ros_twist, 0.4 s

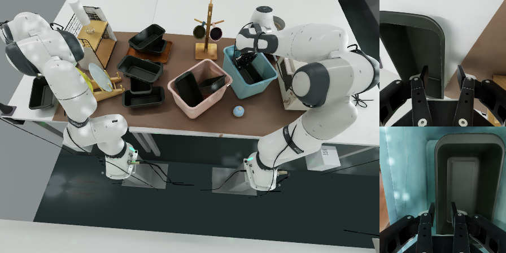R 516 -271 136, 0 2 -100, 45 -89 -2, 30. L 380 885 89, -41 16 -90, 28 -91 -29, 49. Camera -272 -10 951, 41 3 -91, 8 -100 1

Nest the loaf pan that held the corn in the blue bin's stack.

right_twist: {linear: {x: -0.006, y: 0.020, z: 0.140}, angular: {x: -0.01, y: -0.01, z: 0.03}}
right_gripper: {position: 0.030}
left_twist: {linear: {x: 0.000, y: 0.000, z: 0.000}, angular: {x: 0.00, y: 0.00, z: 0.00}}
left_gripper: {position: 0.049}
